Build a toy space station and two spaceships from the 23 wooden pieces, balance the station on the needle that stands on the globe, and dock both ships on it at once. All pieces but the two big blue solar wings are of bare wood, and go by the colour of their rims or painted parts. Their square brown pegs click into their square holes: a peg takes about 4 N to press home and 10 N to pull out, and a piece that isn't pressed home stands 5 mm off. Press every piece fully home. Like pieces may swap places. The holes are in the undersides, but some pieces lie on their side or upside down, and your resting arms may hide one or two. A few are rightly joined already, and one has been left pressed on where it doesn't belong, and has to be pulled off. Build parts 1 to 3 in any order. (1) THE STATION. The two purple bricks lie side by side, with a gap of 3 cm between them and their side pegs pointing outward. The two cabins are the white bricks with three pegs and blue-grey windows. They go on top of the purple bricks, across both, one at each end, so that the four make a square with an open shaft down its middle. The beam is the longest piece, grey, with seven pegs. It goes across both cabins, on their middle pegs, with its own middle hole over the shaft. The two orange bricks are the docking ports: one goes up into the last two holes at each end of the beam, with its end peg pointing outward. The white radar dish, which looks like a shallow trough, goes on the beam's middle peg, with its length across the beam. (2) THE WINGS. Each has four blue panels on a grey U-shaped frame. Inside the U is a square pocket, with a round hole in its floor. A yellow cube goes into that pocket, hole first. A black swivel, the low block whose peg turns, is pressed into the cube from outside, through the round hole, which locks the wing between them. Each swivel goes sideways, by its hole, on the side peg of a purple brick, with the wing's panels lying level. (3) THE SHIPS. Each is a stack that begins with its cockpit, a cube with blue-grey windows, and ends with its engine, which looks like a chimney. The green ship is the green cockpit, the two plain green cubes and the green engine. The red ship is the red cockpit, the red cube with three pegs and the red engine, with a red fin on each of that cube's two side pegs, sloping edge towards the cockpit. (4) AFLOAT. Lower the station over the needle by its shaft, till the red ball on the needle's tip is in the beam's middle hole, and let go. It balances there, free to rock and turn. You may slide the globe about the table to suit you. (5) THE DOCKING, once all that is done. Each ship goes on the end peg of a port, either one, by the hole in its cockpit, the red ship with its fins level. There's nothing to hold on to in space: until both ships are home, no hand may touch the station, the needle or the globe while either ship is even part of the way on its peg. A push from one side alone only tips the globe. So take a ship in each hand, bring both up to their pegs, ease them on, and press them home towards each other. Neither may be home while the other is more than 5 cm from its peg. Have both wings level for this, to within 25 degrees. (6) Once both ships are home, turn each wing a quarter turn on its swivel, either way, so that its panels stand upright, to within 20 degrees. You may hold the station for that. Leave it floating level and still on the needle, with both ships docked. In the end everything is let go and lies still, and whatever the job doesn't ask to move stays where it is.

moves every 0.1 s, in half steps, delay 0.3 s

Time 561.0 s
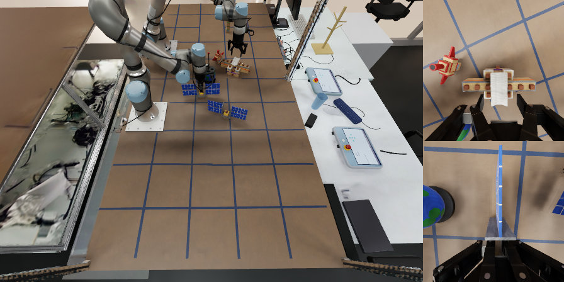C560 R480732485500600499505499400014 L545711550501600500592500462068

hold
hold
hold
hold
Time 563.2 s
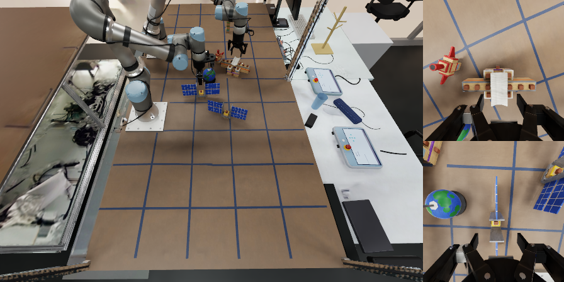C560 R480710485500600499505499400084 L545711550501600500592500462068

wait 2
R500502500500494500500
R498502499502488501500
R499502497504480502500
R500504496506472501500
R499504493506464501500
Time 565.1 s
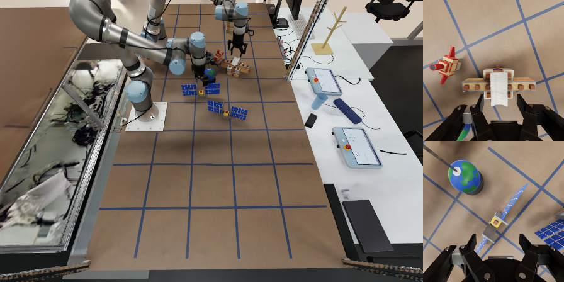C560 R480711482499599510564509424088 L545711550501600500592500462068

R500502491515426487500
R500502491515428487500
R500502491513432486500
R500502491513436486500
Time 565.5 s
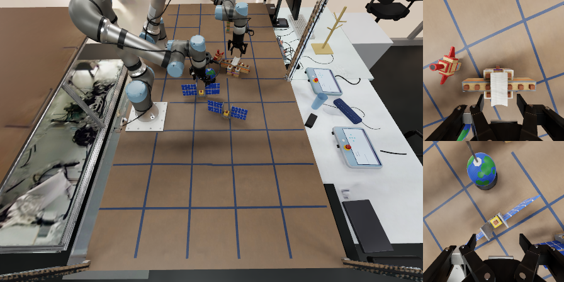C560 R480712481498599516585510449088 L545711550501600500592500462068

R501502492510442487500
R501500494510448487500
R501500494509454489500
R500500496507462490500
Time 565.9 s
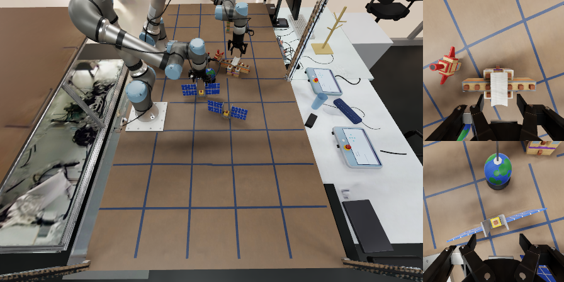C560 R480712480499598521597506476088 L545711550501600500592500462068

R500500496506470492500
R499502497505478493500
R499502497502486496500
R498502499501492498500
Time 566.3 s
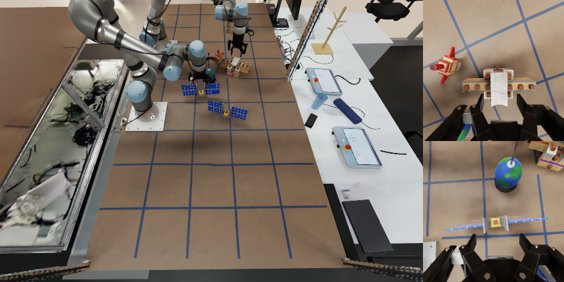C560 R481712479499597525600502496088 L545711550501600500592500462068

hold
hold
hold
R499508502
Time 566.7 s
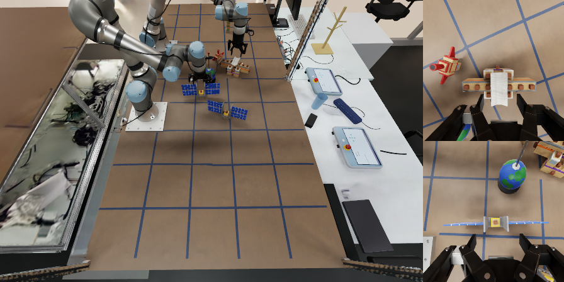C560 R481712479499597526600500503088 L545711550501600500592500462068

R499518502
R498526504
R498532506500498500500
R498536506
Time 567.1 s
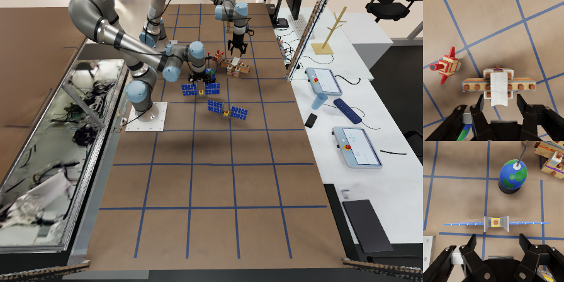C560 R480712479499597526600500504088 L545711550501600500592500462068

R498536506
R499538506
R499540508
R499538508
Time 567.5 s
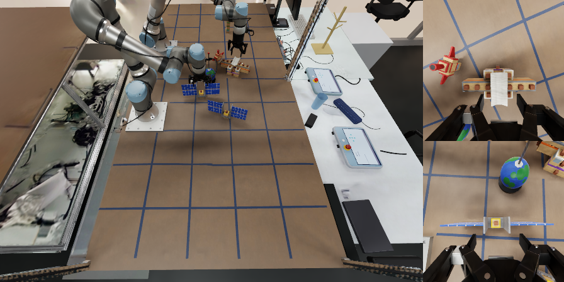C560 R480716480499597526600499505088 L545711550501600500592500462068

R499538508
R499534506
R499532506
R500526504
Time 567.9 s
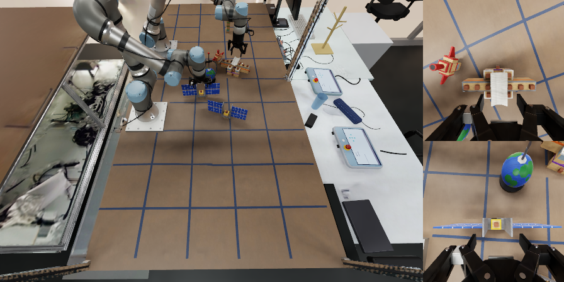C560 R480720480499597526600499505088 L545711550501600500592500462068

R498522504
R498516504
R498512504
R499508502501500503460
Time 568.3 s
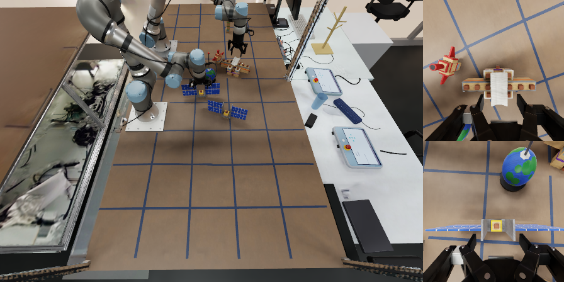C560 R480724481499597526600499505088 L545711550501600500592500462068

R499504502501500503460
R499502502502500501460
hold
R502500501500500500460
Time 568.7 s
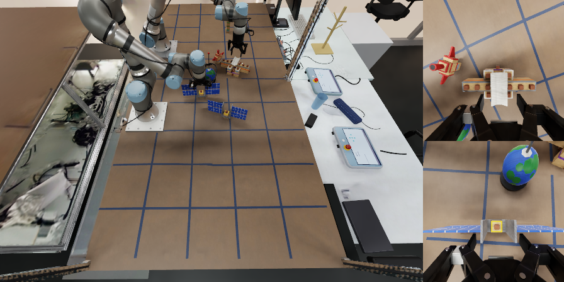C560 R480725481499597526600499505088 L545711550501600500592500462068

R500500500500500500460
R500500500500500500460
R500500500500500500460
R500500500500500500460
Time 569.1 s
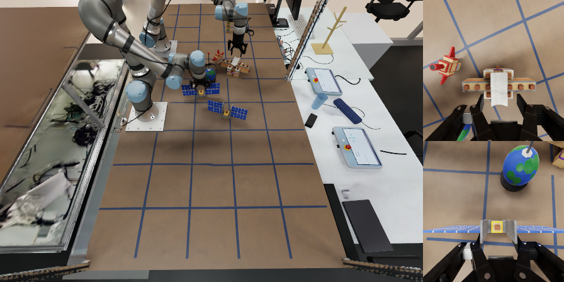C560 R480725482499597526600500506063 L545711550501600500592500462068

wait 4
R500460500
R500420500
R501422498
R501436498
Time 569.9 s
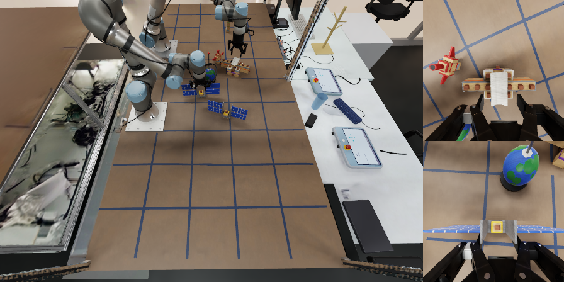C560 R480725482499596526600500506063 L545711550501600500592500462068

R500460500
R500478500
R500488500
R500494500
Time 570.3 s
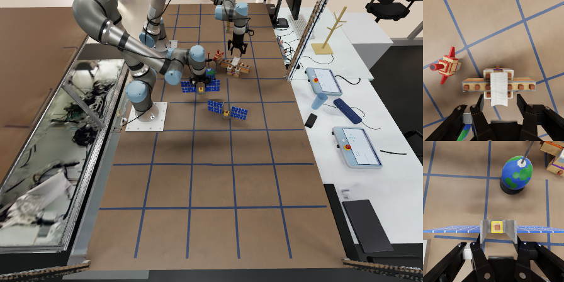C560 R480718482498596526600500506063 L545711550501600500592500462068

hold
hold
hold
R500504500
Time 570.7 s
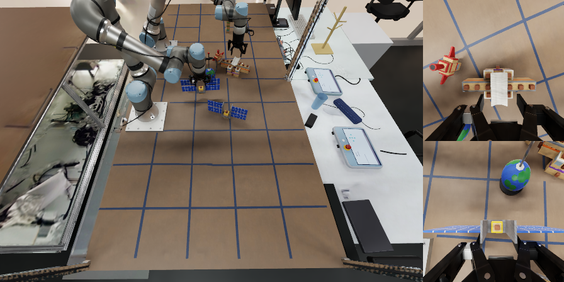C560 R480715482499596526600500506063 L545711550501600500592500462068

R500504500
R500504500
R500504500
hold
hold
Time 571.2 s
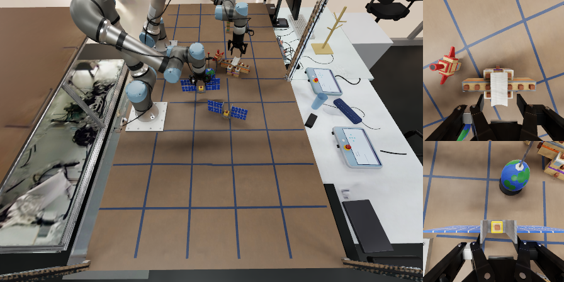C560 R480715482499597526600499506063 L545711550501600500592500462068

hold
hold
hold
L500460500
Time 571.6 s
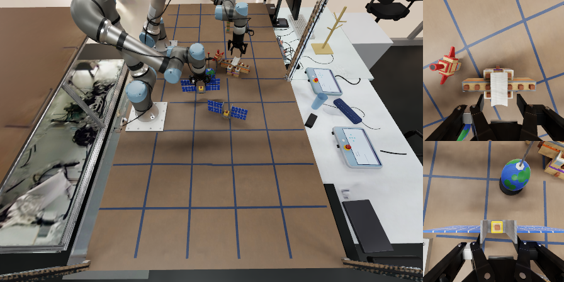C560 R480716482499597526600500506063 L545711550501600500592500462068

L500420500
L502380501
L502354501
L500380500500500500490
L500414500500500500490
L500448500500500500490
L500472500
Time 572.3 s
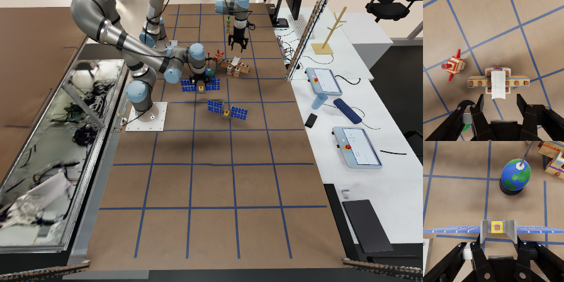C560 R480716482499597526600500506063 L545700550500600500592500462068

L500484500
L500490500
L500494500
hold
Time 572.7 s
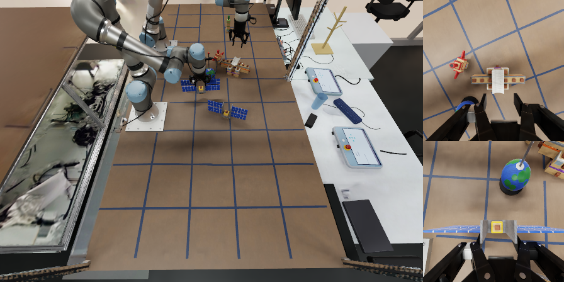C560 R480716482499597526600500506063 L545692550500600500592500462058

hold
hold
hold
L500504500
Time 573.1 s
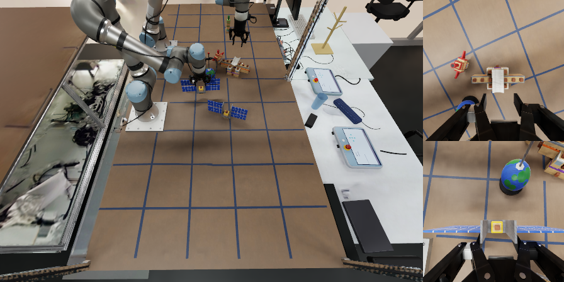C560 R480715482499597526600500506063 L545691550500600500592500462058

L503508499500492500500
L505512498500484500500
L508520497500474500500
L513528495500464500500
L516536494500454500500
L519542491499444502500
L522548490499434502500
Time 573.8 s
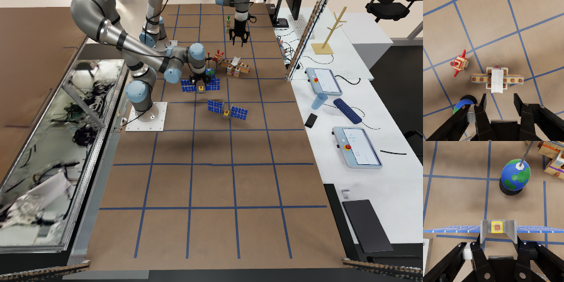C560 R480715482499597526600500506063 L546691550501600500594499467058

L524552489499426502500
L527556488499420502500
L530558487500416500500
L530562487500412500500
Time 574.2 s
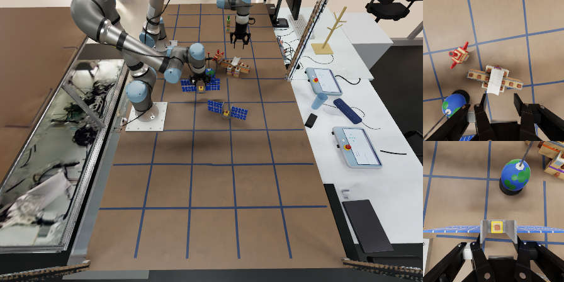C560 R480715482499597526600500506063 L548696549501600500599499489058

L530564487500410500500
L530564487499410502500
L529566489499410502500
L529564489499410502500
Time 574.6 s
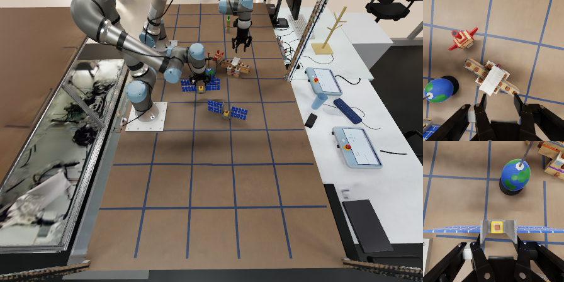C560 R480715482499597526600500506063 L551702548500600500597499524058

L527564488499414502500
L524560489500418500500
L522558490500424500500
L519552491500430500500
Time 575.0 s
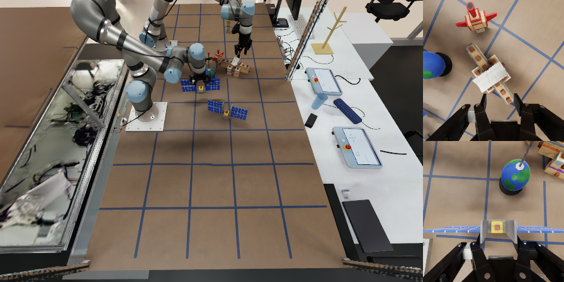C560 R480715482499597526600500506063 L555710546500600500582500558058

L517548492500438500500
L516542494500446500500
L511534494500456500500
L509526495499468502500
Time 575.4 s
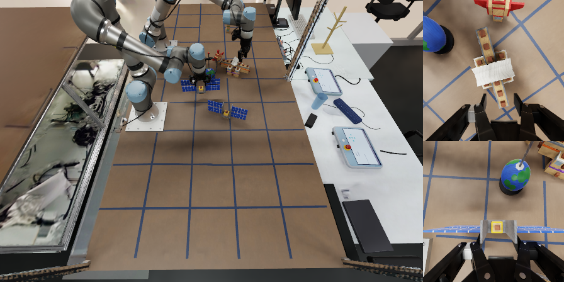C560 R480715482499597526600500506063 L557716545500600500559500581058

L505518498499480502500
L503512499499490502500
L503508499
L502506501
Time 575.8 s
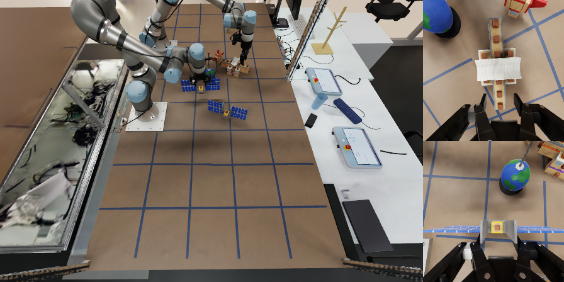C560 R480715482499597526600500506063 L559720544500600500542500591058

L502504501
hold
hold
hold
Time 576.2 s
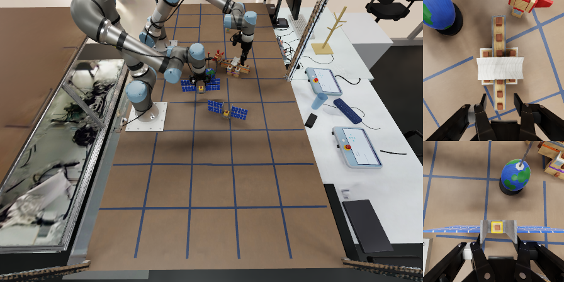C560 R480715482499597526600500506063 L559721544500600499539501592058

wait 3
L498508499
L500516500
L500518500
L498524499
L498528499
L498524499
L498526499
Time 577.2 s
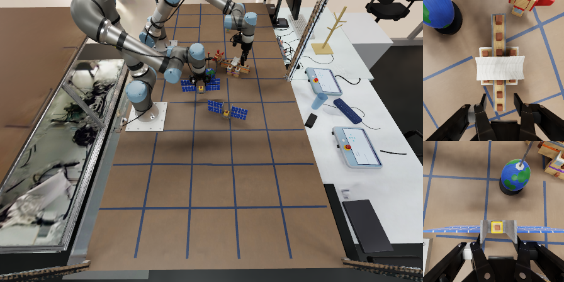C560 R480715482499597526600500506063 L560722544500600499539501592058

L500526500
L500524500
L500524500
L498524499
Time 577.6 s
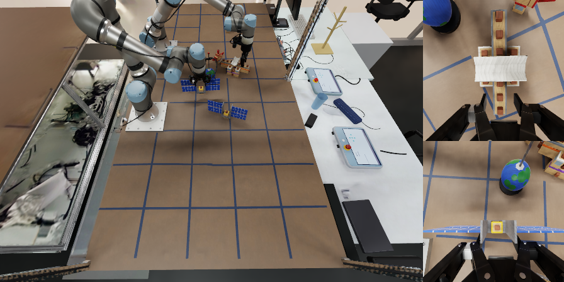C560 R480715482499597526600500506063 L559725544500600499539501592058

L498522499
L497520501
L497520501
L498518499
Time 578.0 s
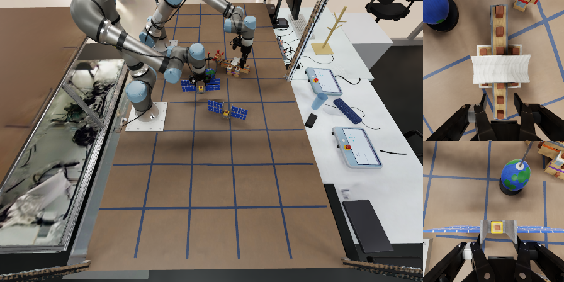C560 R480715482499597526600500506063 L560728544500600499539501592058

L500516500
L500516500
L500514500
L498514499
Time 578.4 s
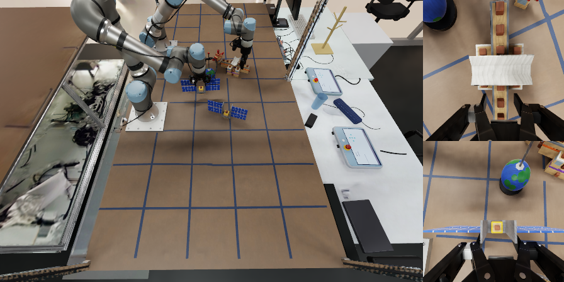C560 R480715482499597526600500506063 L559730544500600499539501592058

L497512501
L497512501
L497512501
L497510501
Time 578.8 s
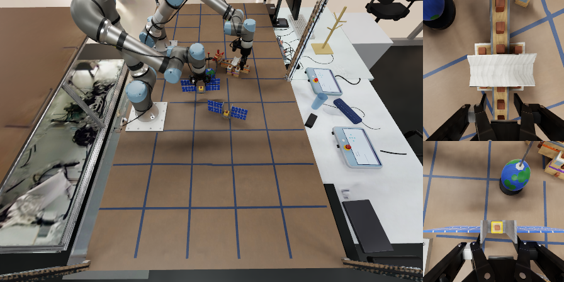C560 R480715482499597526600500506063 L560732544500600499539501592058

L497510501
L497510501
L497510501
L497510501
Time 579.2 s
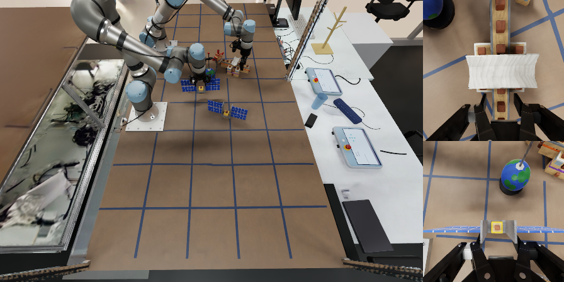C560 R480715482499597526600500506063 L559733544500600499539501592058

L497508501
L497508501
L497508503
L497508503
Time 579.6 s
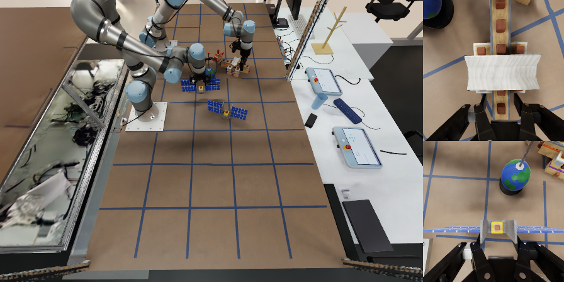C560 R480715482499597526600500506063 L559734544500600499539501592058

L497506503
L497504501
hold
hold
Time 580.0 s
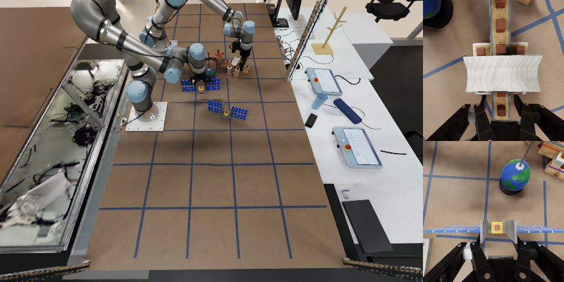C560 R480715482499597526600500506063 L559734544500600499539501592058

hold
L498502499503500499460
L500500500503500499460
L500500500503500499460
hold
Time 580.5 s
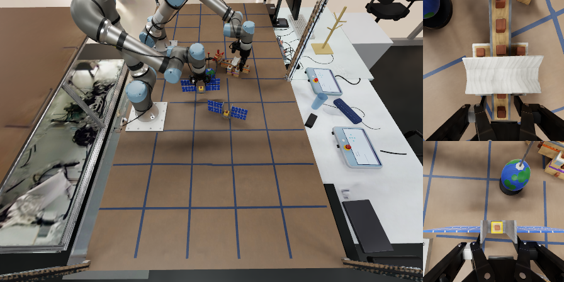C560 R480715482499597526600500506063 L559735544500600499539501592058

L500500500500500500460
L500500500500500500467
L500500500499500502467
L500500500499500502467
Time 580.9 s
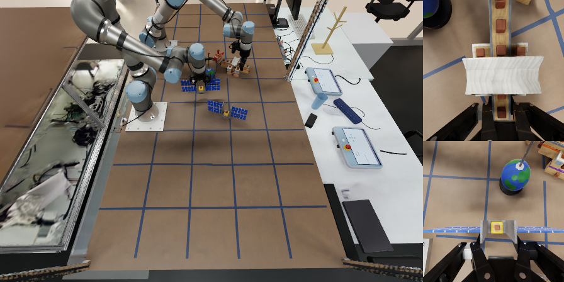C560 R480715482499597526600500506063 L559735544500600500539500592033

hold
hold
hold
hold
